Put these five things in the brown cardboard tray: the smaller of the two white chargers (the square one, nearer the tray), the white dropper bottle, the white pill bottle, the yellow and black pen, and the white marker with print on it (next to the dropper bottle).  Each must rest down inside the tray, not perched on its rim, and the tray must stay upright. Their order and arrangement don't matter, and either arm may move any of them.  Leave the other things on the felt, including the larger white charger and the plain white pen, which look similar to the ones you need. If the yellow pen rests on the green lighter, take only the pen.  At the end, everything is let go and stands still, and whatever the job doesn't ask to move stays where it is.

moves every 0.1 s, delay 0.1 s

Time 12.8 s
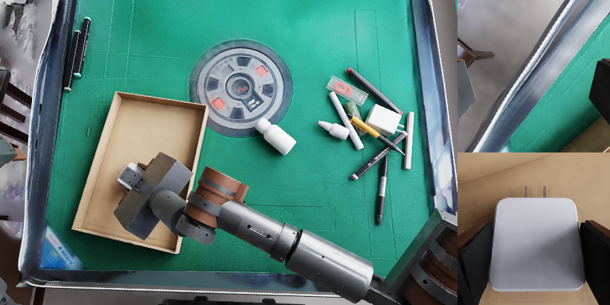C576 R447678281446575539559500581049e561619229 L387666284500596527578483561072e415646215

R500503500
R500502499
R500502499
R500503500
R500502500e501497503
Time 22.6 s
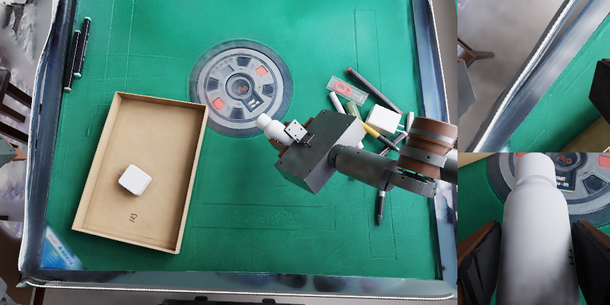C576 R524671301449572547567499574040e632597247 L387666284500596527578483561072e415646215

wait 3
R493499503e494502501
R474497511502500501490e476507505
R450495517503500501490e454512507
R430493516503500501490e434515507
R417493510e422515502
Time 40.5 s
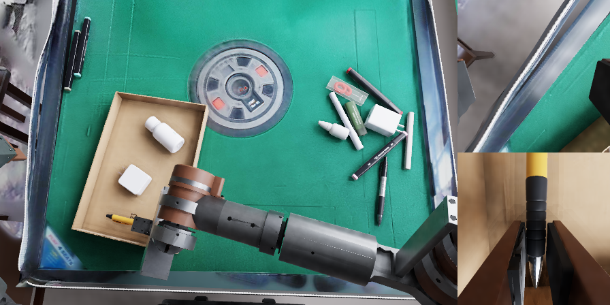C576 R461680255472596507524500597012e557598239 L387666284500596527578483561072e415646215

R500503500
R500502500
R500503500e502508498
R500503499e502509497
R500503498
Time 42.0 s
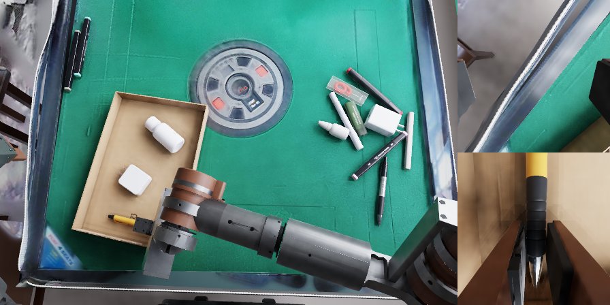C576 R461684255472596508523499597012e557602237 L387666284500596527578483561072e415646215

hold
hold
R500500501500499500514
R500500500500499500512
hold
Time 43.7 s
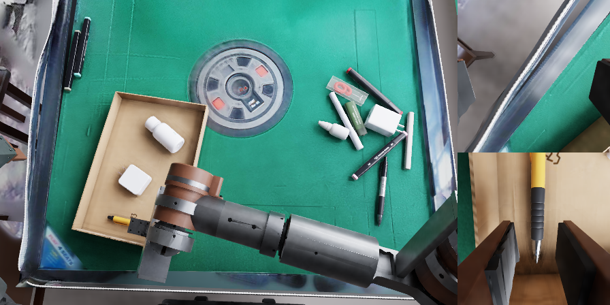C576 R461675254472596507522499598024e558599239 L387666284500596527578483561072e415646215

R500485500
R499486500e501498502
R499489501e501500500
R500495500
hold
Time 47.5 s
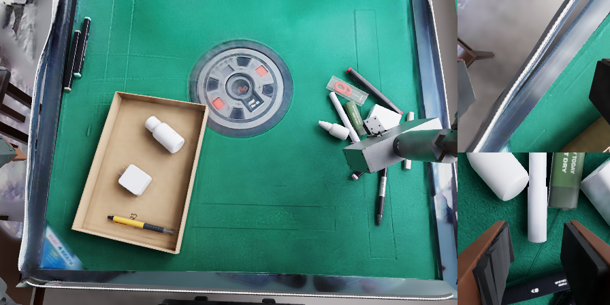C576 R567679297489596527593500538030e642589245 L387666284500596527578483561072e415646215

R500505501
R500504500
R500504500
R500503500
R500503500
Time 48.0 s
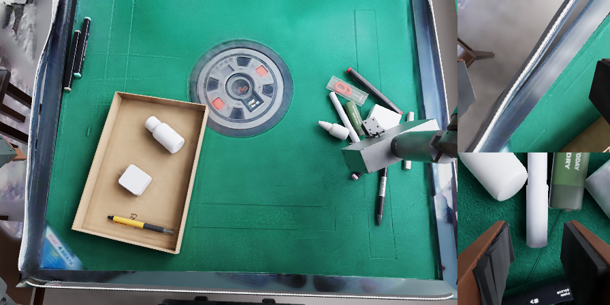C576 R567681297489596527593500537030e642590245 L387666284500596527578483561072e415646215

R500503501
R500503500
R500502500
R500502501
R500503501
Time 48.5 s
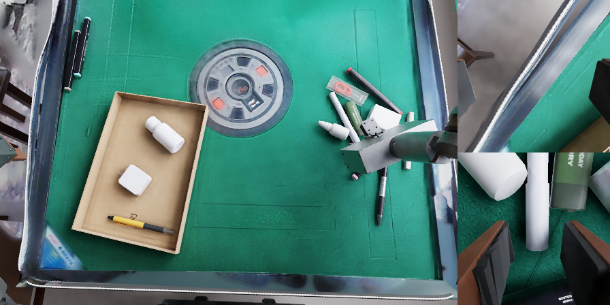C576 R567682297489596527593500538030e641591245 L387666284500596527578483561072e415646215

R500503500
R500502500
R500502500
R500503500
R500503500
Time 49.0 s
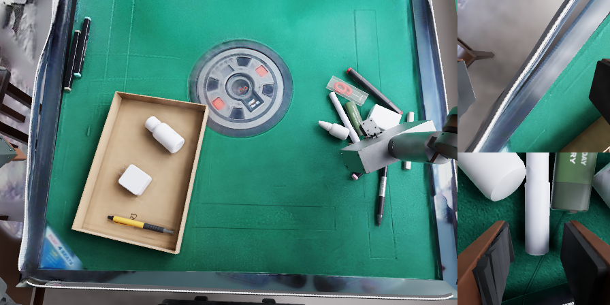C576 R567684298489596527593500537030e641591244 L387666284500596527578483561072e415646215

R500501500
hold
hold
hold
R500500500500499500470
R500500500500499500470
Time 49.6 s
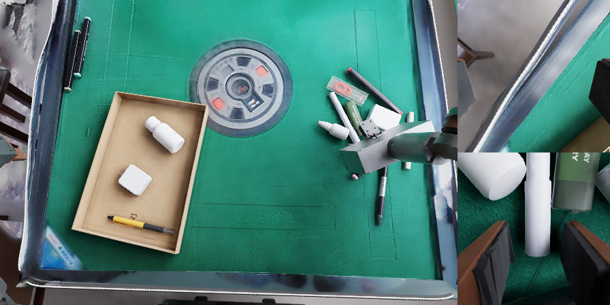C576 R567684298489596527593500538023e641592244 L387666284500596527578483561072e415646215

R500500500500500500486
R500500500500500500486
R500500501500500500486
R500494500
R500488500
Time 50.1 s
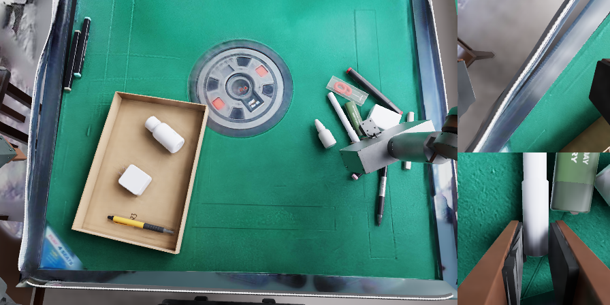C576 R567684298489596527592499538015e641591244 L387666284500596527578483561072e415646215

R500486501
R500486501
R499485500
R500485501
R500485501
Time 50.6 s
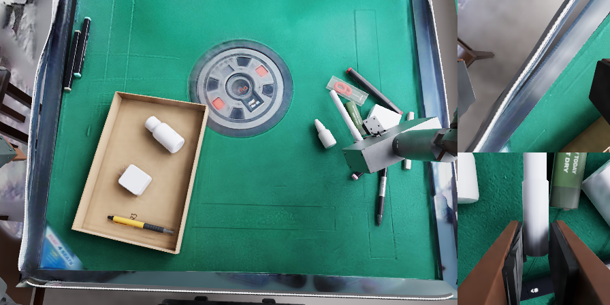C576 R567678297490596527592499539015e642588245 L387666284500596527578483561072e415646215

R500486501
R499493501
R500498501
hold
hold
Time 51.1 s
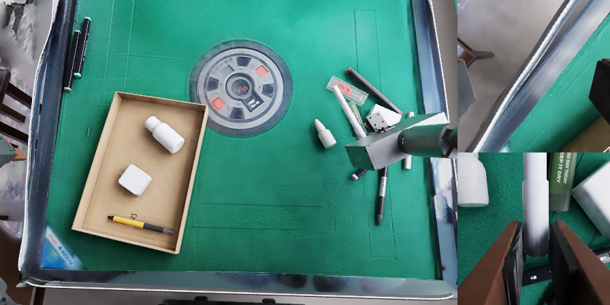C576 R567674297490596527592499539015e641587245 L387666284500596527578483561072e415646215

R494500501500498500490e496502502
R479499504501494499490e484506506
R458498507503489499490e469512510
R437498507504483499490e454518512
R421498502503479499490e441522511
R409497493502477499490e430524507
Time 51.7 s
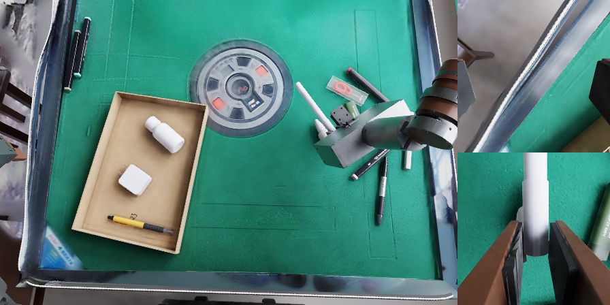C576 R547672301486595529582495556015e627591249 L387666284500596527578483561072e415646215

R401497482502476500490e423524501
R398497471500475500490e419523493
R401497459498475500490e417521485
R406497449497476500490e421517479
R416498443496477500490e428512474
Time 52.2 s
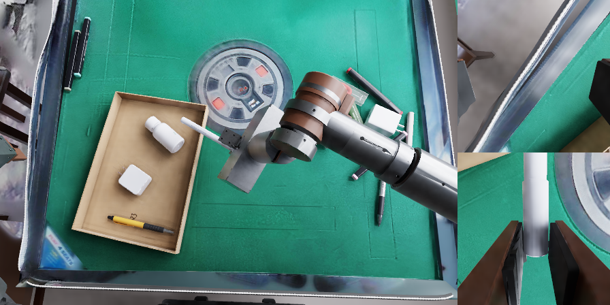C576 R497671290476595521548493587015e588603248 L387666284500596527578483561072e415646215

R428497441496479500490e437508472
R443496445496483500490e450505474
R459497456496487501490e464502479
R477498473497493501490e480501487
R492499490e492500495
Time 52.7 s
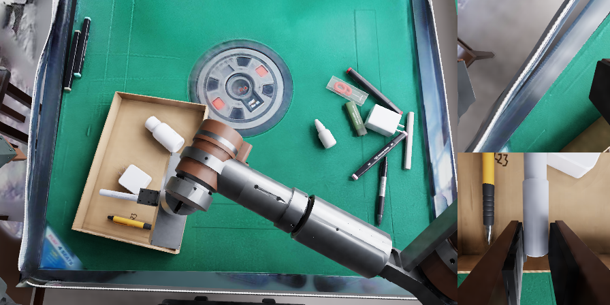C576 R466669266471596506518499598015e560606238 L387666284500596527578483561072e415646215

R498500498
hold
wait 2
R500505500
R500510500
R500512500
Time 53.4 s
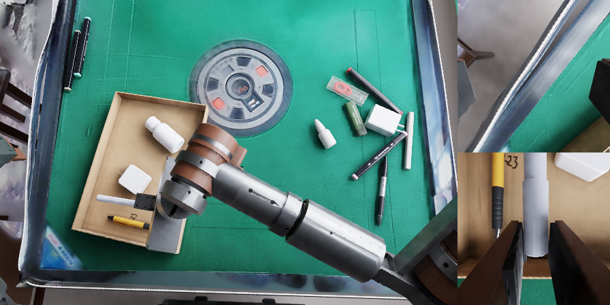C576 R465670265471596505518500598015e559607236 L387666284500596527578483561072e415646215

R500511500
R500510499
R500509499
R500507499
R500506500
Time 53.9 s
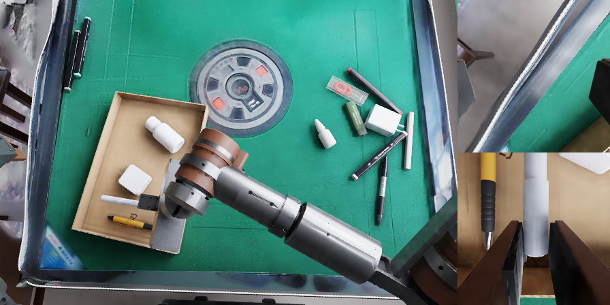C576 R465675265471596505518500598015e559609235 L387666284500596527578483561072e415646215

R500506500
R500506500
R500506499
R500505499
R500504500e500497502
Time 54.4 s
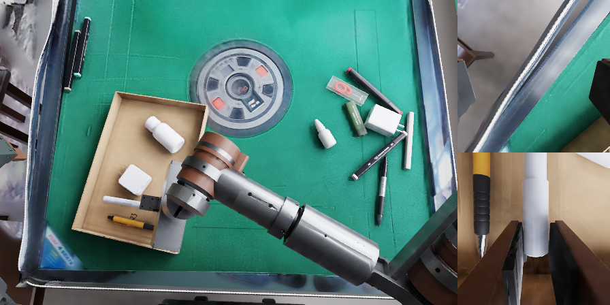C576 R465678265471596505518500598015e559610234 L387666284500596527578483561072e415646215

R500504500e500496502
R501505500
R500503500
R500502500
R500502500
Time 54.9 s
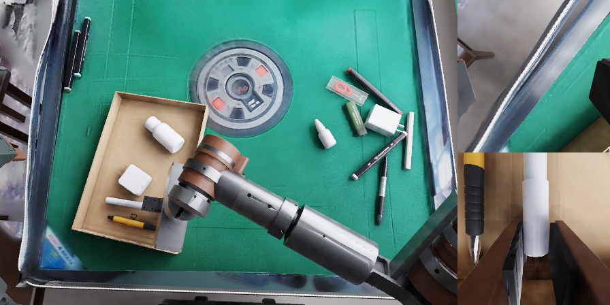C576 R465681265471596505518500598015e559609235 L387666284500596527578483561072e415646215

R500503500
R500503499
R500502499
R500502500
R500503500
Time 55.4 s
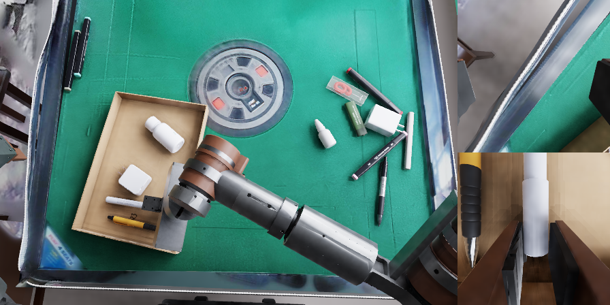C576 R465682265471596505518500598015e559610234 L387666284500596527578483561072e415646215

R500503500
R500502500
R500502500
R500502500
hold
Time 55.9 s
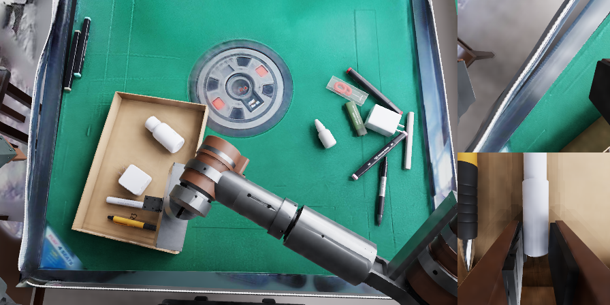C576 R465683265471596505518500598015e558610234 L387666284500596527578483561072e415646215

hold
hold
hold
R500500499500499500514
R500500499500499500512
R500500500500500500505
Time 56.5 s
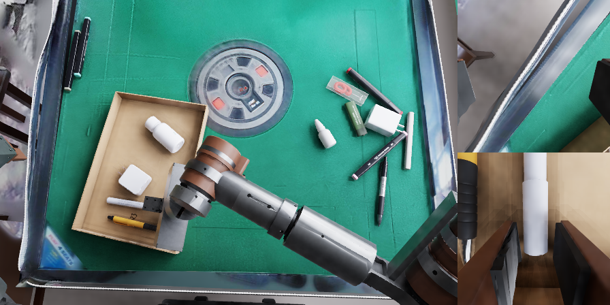C576 R465683265471596505517500598024e558610234 L387666284500596527578483561072e415646215

hold
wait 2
R500494500
R500489500
R500486501
R500485501
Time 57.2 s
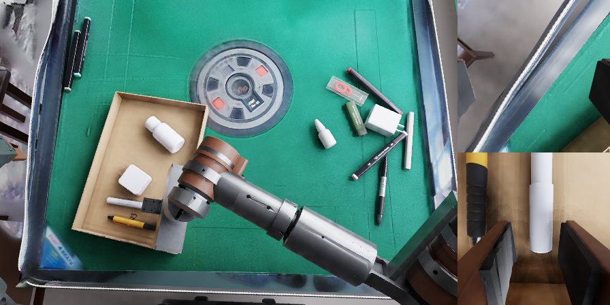C576 R465681264471596505517500599027e558610234 L387666284500596527578483561072e415646215

R500485501
R499490501
R499490501
R500487500
R500485500
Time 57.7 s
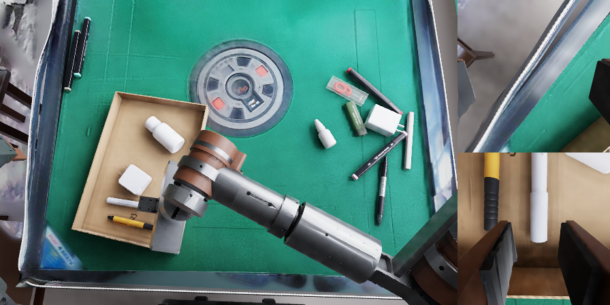C576 R465675264472596505516500599027e559607236 L387666284500596527578483561072e415646215

R500486501
R500486501
R500490500
R499496500
hold
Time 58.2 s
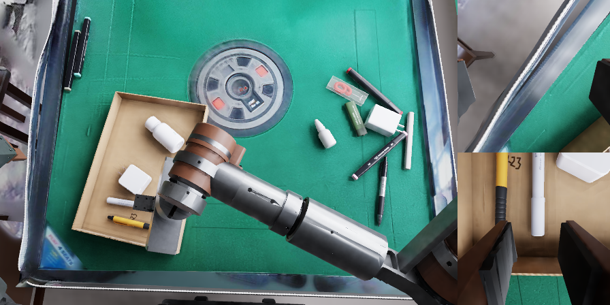C576 R465669264471596505516500599027e560605238 L387666284500596527578483561072e415646215

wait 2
R504501505e504500502
R514503517501501501500e515500509
R529506532502503502500e531501517
R544509545503504502500e546500523
R558510553503504503500e559498525
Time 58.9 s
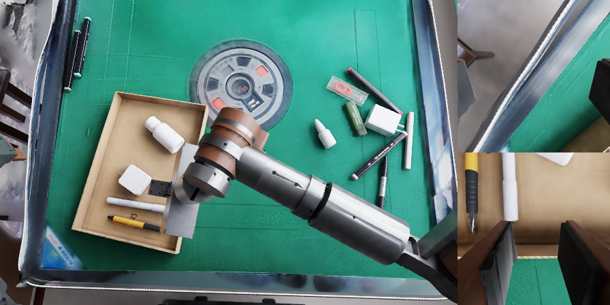C576 R473670273469595507520499598027e569605242 L387666284500596527578483561072e415646215

R571510556503505503500e570495524
R583509554502507503500e578491520
R590507548502507503500e583487514
R594505541501508502500e584484506
R594502532500509502500e581481499
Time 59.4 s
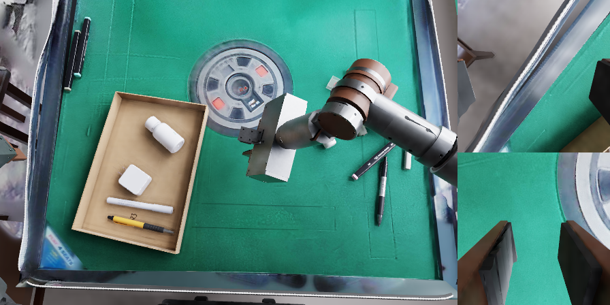C576 R513674297464592514530497595027e607600250 L387666284500596527578483561072e415646215

R588500523500509503500e576480492
R580499514499508503500e567481487
R567498508499507502500e554483486
R550497504499506502500e540486487
R530498502499504501500e523492491
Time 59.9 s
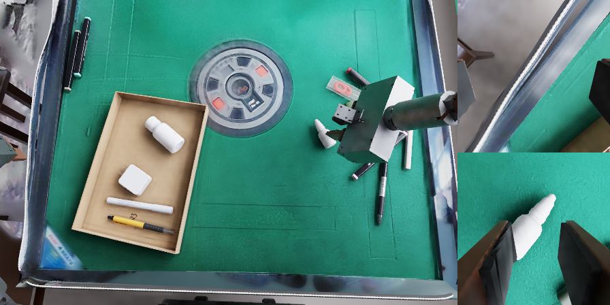C576 R554673305462590519543500590027e640592245 L387666284500596527578483561072e415646215

R512500501e509497496
hold
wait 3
R499500499e501500500
R499501498500502500500e500500500
R498502497499505499500e498500501
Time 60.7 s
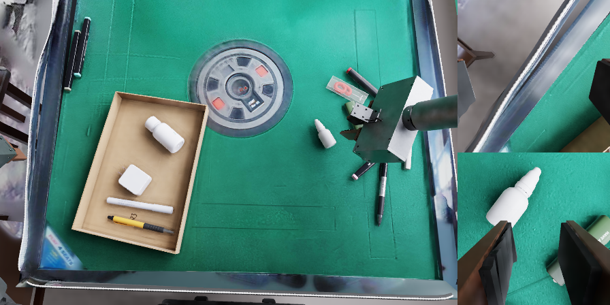C576 R559673304462590519546501589027e645590243 L387666284500596527578483561072e415646215

R497503495498507498500e496500502
R495502494498508498500e495500503
R495503493499509498500e495500503
R495503493499511498500e494499503
R494502494499512498500e493500504
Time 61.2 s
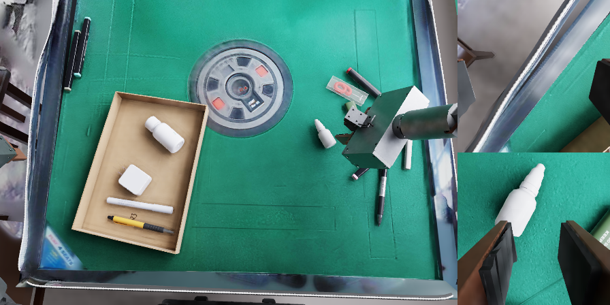C576 R557674302467592522560502580027e643590244 L387666284500596527578483561072e415646215

R494501495500513498500e492500504
R493500495501513499500e492500503
R493499497501513500500e493500503
R493498498502513500500e492499503
R493497498502512501500e493499503
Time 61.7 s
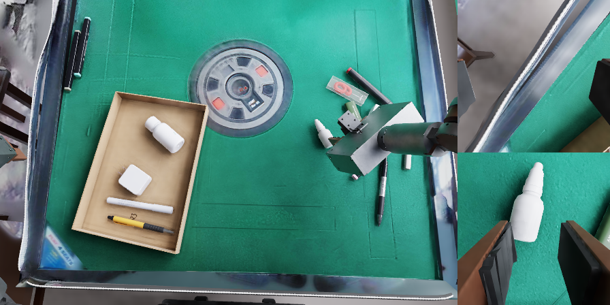C576 R554675300476592530578500562027e640590246 L387666284500596527578483561072e415646215

R493496499502511502500e494499502
R495497500503510501500e495500502
R495497500503507501500e495500502
R495498499501505502500e497500501
R498498499501503501500e499500501
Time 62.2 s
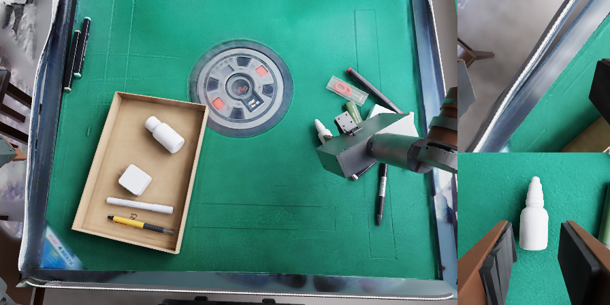C576 R551673300480590538588500547027e637589247 L387666284500596527578483561072e415646215

R499499500e499500500
hold
hold
hold
hold
R499505500500500500517
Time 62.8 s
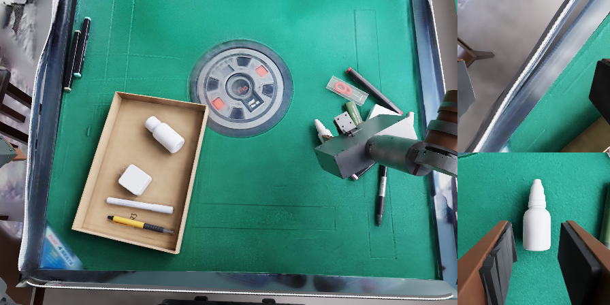C576 R551673300480590539589500545027e636589247 L387666284500596527578483561072e415646215

R499509501500500500517
R499510501500500500505
R500506500
R500505500
R499506501
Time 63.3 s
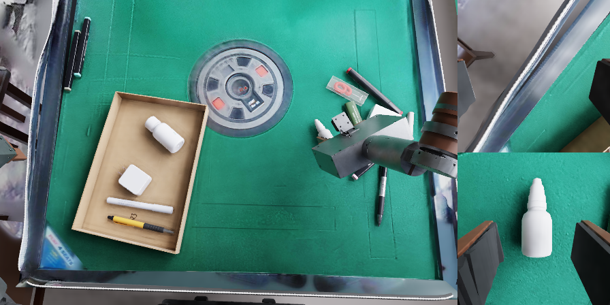C576 R550675301481590540589499545044e635591247 L387666284500596527578483561072e415646215

R499507501
R499506501
R499506501
R500505501
R500505501
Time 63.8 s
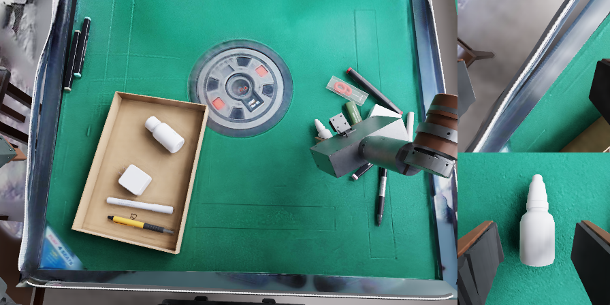C576 R550678301481590540589500545044e635592247 L387666284500596527578483561072e415646215

R500504501
R500504500
R500503500
R499503501
R499503501
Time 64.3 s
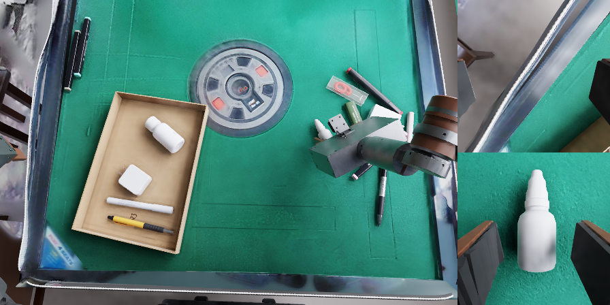C576 R550680302481590540589500545044e634593247 L387666284500596527578483561072e415646215

R500503500
R500502500
R500502501
R500503501
R500503500
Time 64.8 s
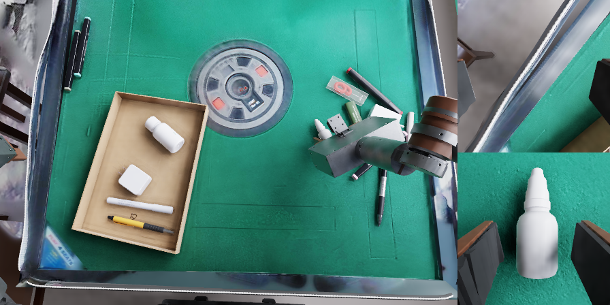C576 R550682302481590540589500545044e634594247 L387666284500596527578483561072e415646215

R500502500
R499502500
R499503501
R500503501
hold
